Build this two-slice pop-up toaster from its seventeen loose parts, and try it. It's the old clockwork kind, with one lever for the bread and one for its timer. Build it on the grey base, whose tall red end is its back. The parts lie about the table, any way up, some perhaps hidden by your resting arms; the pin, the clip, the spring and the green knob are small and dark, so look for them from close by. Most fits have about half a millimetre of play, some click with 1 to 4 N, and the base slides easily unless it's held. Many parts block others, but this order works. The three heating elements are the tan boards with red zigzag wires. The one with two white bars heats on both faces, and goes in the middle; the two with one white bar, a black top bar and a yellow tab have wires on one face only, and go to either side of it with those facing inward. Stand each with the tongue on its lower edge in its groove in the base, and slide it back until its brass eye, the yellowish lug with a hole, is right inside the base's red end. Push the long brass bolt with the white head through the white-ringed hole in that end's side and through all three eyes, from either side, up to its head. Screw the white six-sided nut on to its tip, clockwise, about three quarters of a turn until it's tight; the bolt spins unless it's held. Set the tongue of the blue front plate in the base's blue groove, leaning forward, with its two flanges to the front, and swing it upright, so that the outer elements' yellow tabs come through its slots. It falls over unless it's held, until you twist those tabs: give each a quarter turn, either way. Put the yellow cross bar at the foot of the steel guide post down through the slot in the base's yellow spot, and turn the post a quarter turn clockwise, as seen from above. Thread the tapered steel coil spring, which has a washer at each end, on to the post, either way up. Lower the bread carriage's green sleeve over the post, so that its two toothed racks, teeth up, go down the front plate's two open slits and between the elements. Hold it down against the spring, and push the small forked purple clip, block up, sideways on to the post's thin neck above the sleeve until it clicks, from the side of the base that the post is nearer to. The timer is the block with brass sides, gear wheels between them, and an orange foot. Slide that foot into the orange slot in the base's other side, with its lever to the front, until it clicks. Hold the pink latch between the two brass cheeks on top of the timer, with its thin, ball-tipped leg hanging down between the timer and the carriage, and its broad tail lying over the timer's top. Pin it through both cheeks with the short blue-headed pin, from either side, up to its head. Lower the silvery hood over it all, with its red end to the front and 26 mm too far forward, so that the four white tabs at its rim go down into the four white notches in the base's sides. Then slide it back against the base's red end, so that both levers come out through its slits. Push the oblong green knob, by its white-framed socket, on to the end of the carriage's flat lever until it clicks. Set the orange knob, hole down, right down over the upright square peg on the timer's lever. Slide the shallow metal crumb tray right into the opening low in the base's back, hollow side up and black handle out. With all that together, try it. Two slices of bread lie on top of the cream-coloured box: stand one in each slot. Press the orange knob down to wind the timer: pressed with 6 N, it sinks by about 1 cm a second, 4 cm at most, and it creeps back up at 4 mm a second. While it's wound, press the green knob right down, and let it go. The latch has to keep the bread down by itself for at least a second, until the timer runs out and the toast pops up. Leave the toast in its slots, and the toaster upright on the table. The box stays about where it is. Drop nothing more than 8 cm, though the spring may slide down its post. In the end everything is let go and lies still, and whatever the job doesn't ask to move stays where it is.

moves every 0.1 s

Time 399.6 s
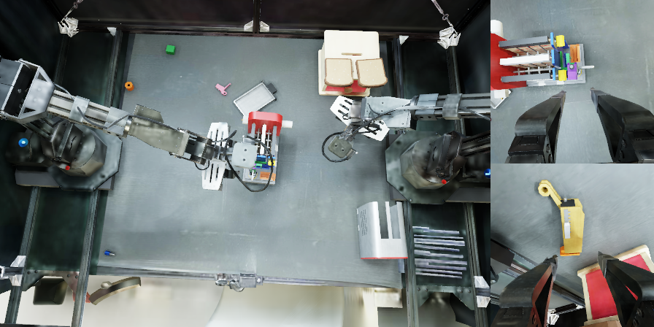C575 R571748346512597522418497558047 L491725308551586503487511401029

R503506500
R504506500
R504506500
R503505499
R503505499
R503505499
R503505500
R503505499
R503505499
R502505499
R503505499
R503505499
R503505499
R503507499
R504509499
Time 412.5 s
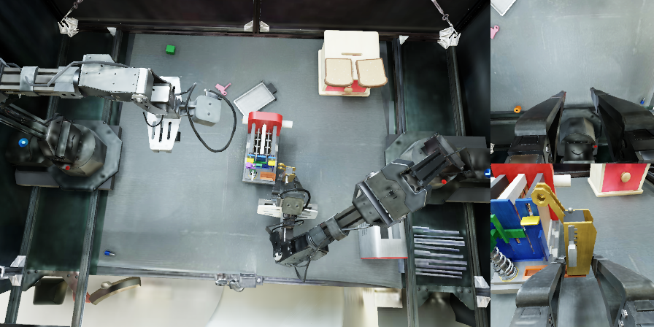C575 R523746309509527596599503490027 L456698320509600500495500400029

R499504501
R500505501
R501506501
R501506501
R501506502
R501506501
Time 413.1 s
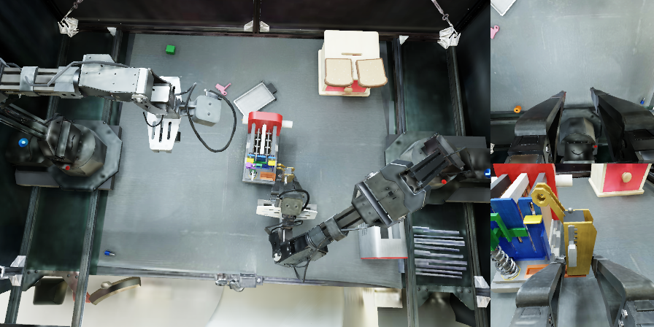C575 R523746309508526596600502491027 L456698320509600500495500400029

R501504501
R501504501
R501504501
R501503501
R501503501
R500503501
R501503501
R501502501
R501502501
R501502501
R501502501
R501502501
R501502501
R501502501
R501502501
R499502501
R498502502
R497502502
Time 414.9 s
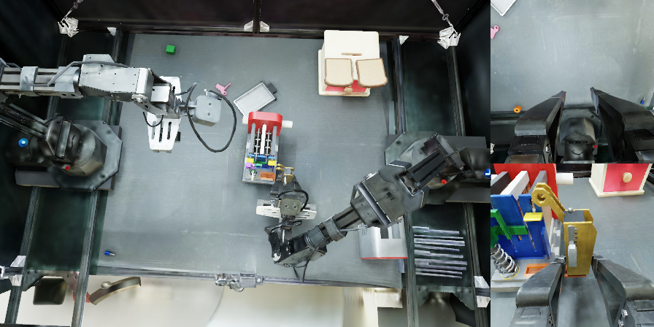C575 R522747309509526596600502491027 L456698320509600500495500400029

R496501501
R497501501
hold
hold
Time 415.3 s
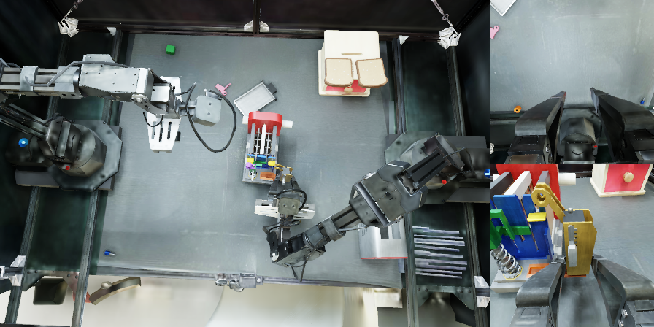C575 R521747309509526596600501491027 L456698320509600500495500400029

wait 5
R499500500
R498500500
R497501500
R497501500
R497500500
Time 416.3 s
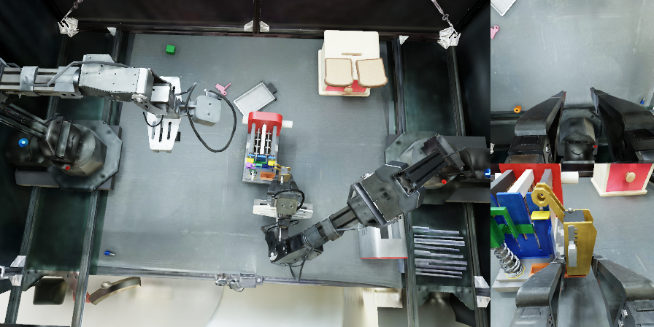C575 R520747309509526596600501491027 L456698320509600500495500400029

R497500500
R497501500
R498502500
R497501500
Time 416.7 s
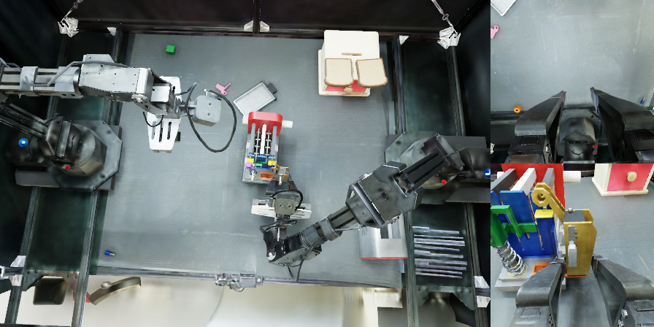C575 R519748309509526596600501491027 L456698320509600500495500400029

R497500500
R496501501
R497501501
R496500501
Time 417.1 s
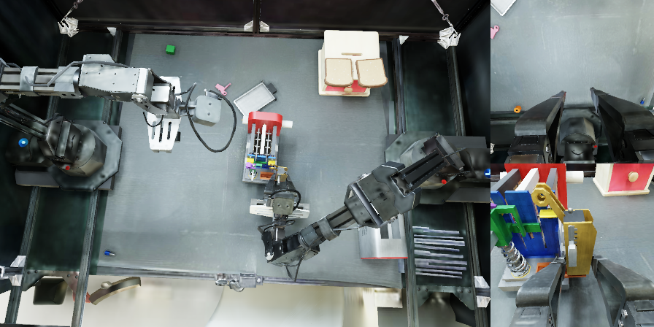C575 R518748310509525596600501491027 L456698320509600500495500400029

R496501501
R496501500
R497501500
R496500500
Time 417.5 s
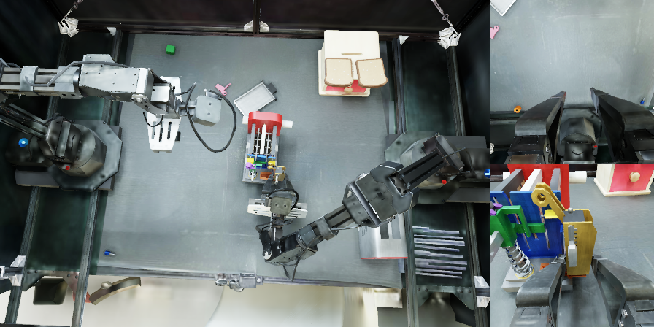C575 R517748310509525596600501490027 L456698320509600500495500400029

R496501500
R497500499
hold
hold
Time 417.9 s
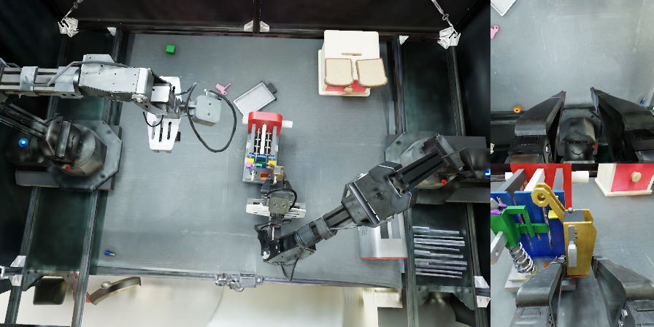C575 R516748310509525596600501490027 L456698320509600500495500400029

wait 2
R497501499
R496501500
R494501500
R493501500
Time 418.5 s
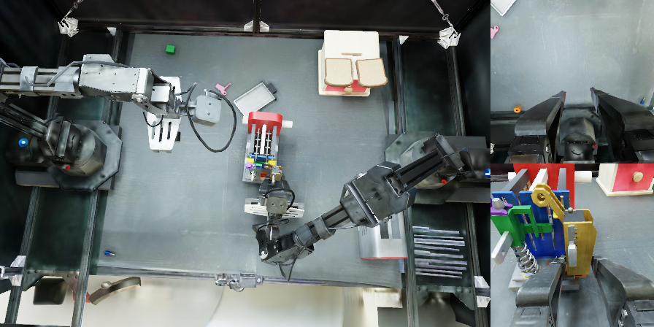C575 R515748310509525596600501490027 L456698320509600500495500400029

R493500500
R493500500
R494501500
R493501500
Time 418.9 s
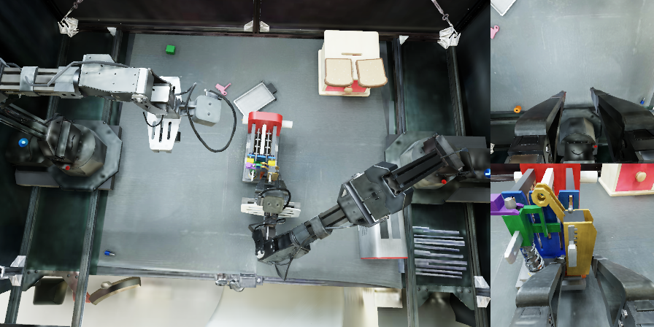C575 R512748310509525596600501490027 L456698320509600500495500400029

R493500500
R493501500
R493500501
R493501500
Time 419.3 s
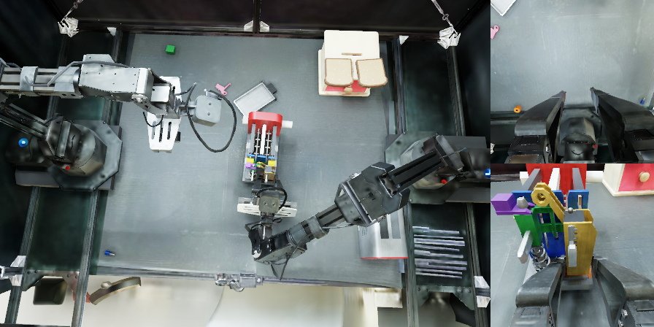C575 R510748311509525596600501490027 L456698320509600500495500400029

R496501500
R497500500
R497500500
R497500500
R497500500
R497500501
R498501501
R498501501
R498501500
R498501500
R498501500
R498500500
R498500501
R498500501
R498500500
R498500501
hold
R498501500499499501514
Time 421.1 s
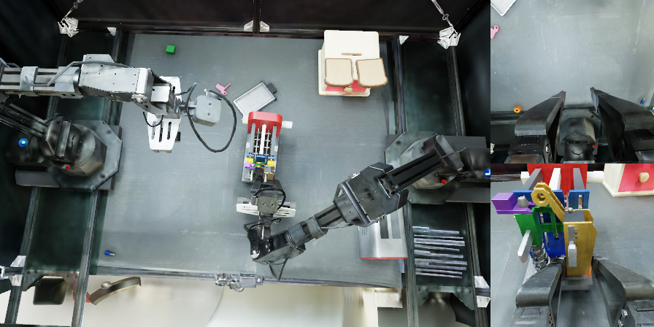C575 R510748311510525596600500490027 L456698320509600500495500400029

R498501500499499501510
R498499491499499501508
R502496482
R502495477
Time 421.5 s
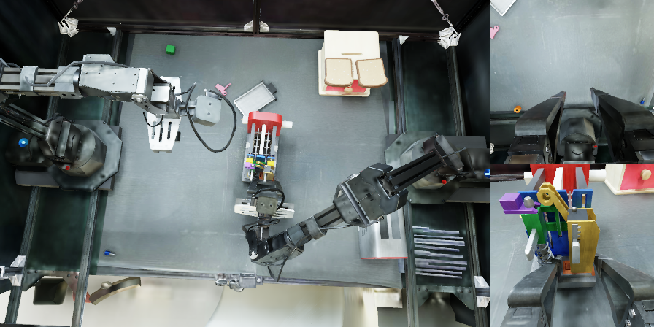C575 R509747309509526596599502490036 L456698320509600500495500400029

R502496474
R502496474
R502496476
R502497483 L504508510499494501500
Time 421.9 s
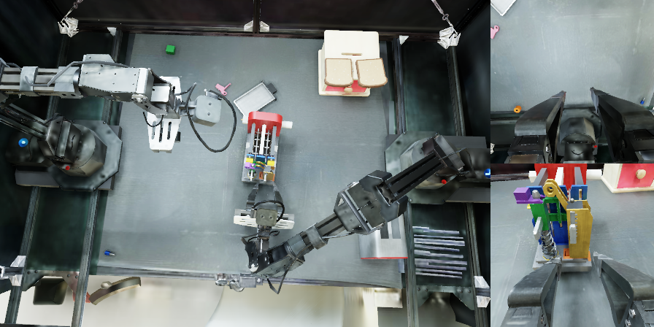C575 R508746302509526596600502491036 L456698320509600500496500400029

R502498489 L507516520499489501500
R503500494 L511526535499481502500
R503500495 L513533544500476502500
R503500495 L516538552499473502500
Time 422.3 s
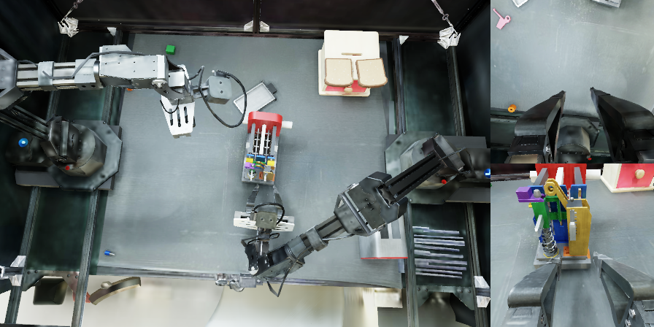C575 R508745301509526596600502491036 L461706332507600500519499402029

R503500495 L518539556499473502500
R503500495 L521537559500474502486
R503500495 L524535559500476501486
R502500496 L529531558500479499491
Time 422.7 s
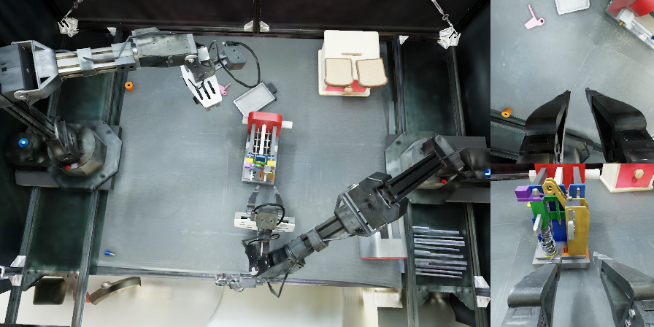C575 R509745300509526596600502490036 L469721352504600501548499412017

R501500497 L531529558500481499500
L528531554500483499500
L525533551500485499500
L518537542500488499500
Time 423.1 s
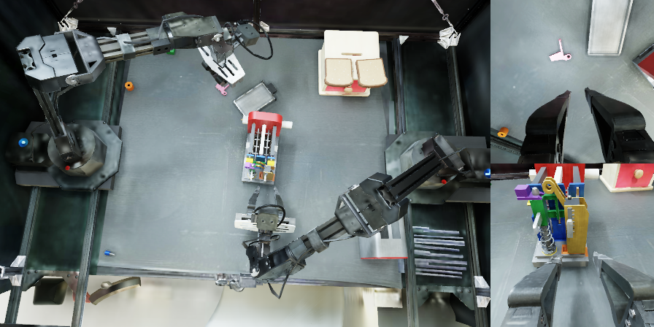C575 R509745300508526596600502491036 L478734370503600501564499424016

L513539535500490500500
L508537524500493500500
L504534516500495501500
L502527509
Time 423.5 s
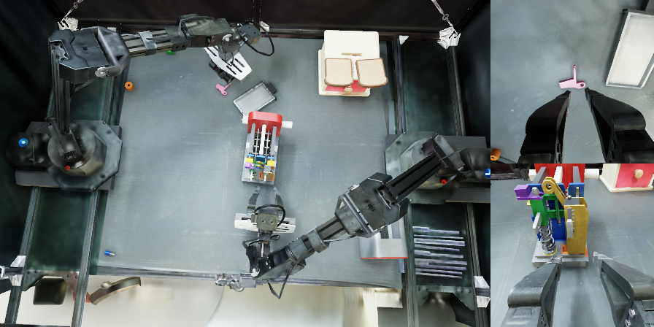C575 R509745300508526596600502491036 L480747378500600500570500429016

L500522504500498500500
L500511502
L498503500
L498499499
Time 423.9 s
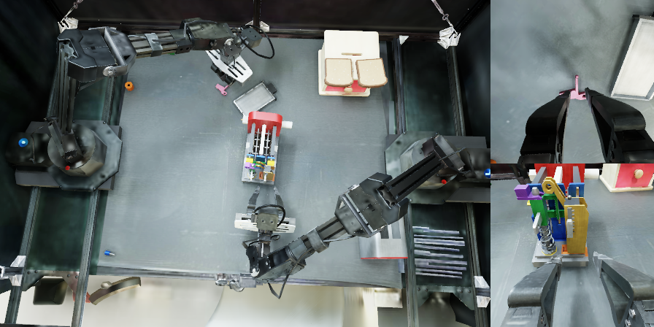C575 R509745300508526596600502491036 L481753379500600500571500430016

L499497500
L499497500
L498497500
L498497500
L499496500
L498497500
L499497500
L499497500
L500496501
L500496500
L500496500
L500498500501501499500
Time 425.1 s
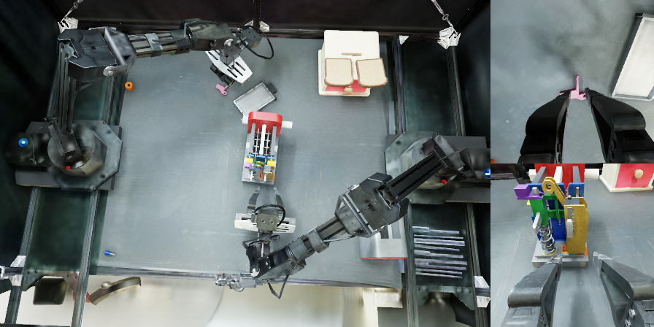C575 R509746300509526596600502491036 L480754379500600500571500430016

L501499500500502499500
L501501500
L501503500
L500503500
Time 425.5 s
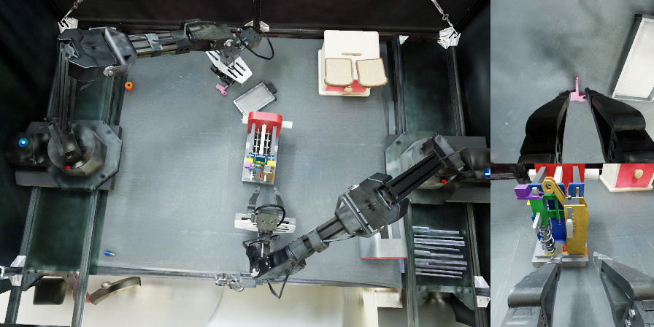C575 R509746300509526596600502491036 L480755379501600500571499430016

L499505500
L499505500
L499505500
L499504499
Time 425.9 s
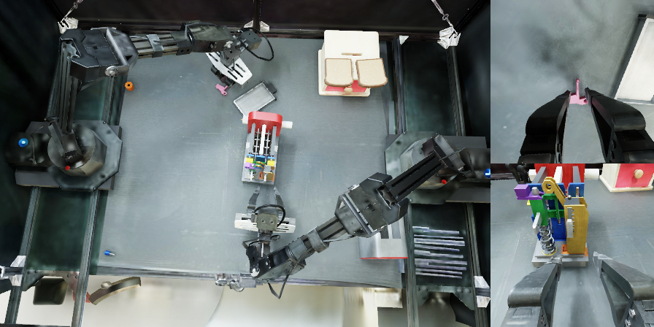C575 R509746300509526596600502491036 L480756379501600500571499429016

hold
hold
hold
hold
hold
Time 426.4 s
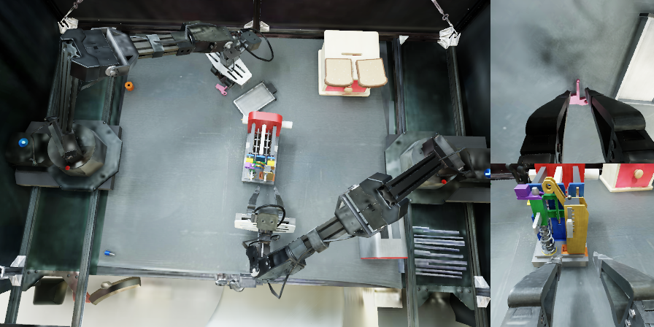C575 R509746300509526596600502491036 L480757379500600499571499429016

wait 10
L500501500
L500503500
L500505500
L499506500
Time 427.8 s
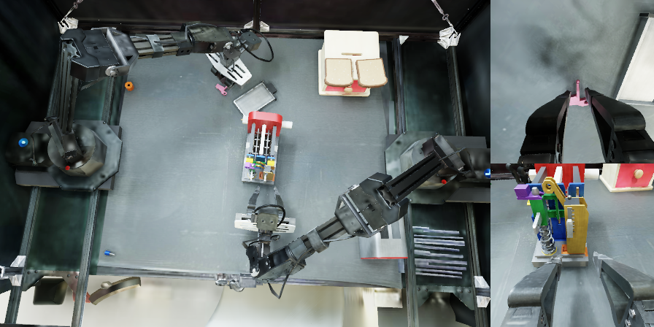C575 R509746300509526596600502491036 L480757379501600500570499429016

L500507500
L499508500
L499506500
L499505500
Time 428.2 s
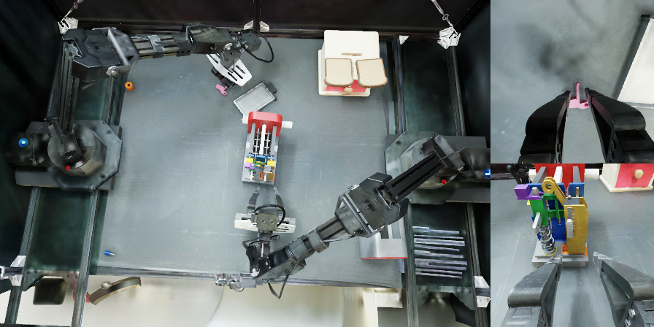C575 R509746300509526596600502491036 L480758379501600500570499429016

L498505499
L499504500
L499504499
L499504499
L499504499
L499504499
L499504499
L499502500
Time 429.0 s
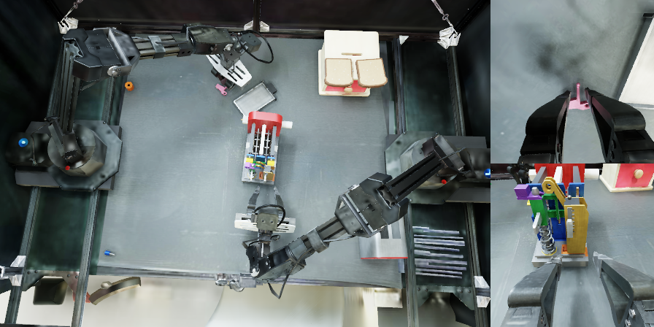C575 R509746300509526596600502491036 L480759379501600500570499429016

L499502500
hold
hold
L499501500500500500484
L499501500500500500484
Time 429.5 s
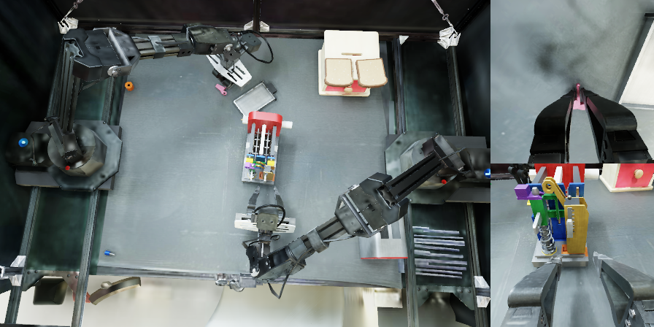C575 R509746300508526596600502491036 L480759379501600500570500429005

L500501500500500500495
hold
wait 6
R503492491495500496500 L500486499501502501498
R504486482489501492500 L501471499501504501498
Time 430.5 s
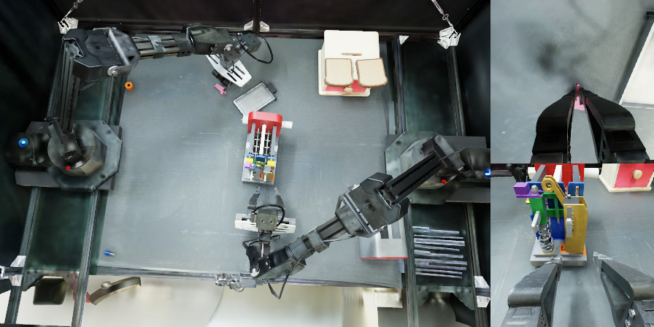C575 R509746300509527596600499491036 L480759379500600500570500429003

R513488477477501486500 L500449496505517504498
R521495477467502481500 L505429494510529505498
R529504476458501480500 L506424491514539509498
R534509476455502480500 L505429489516544512498
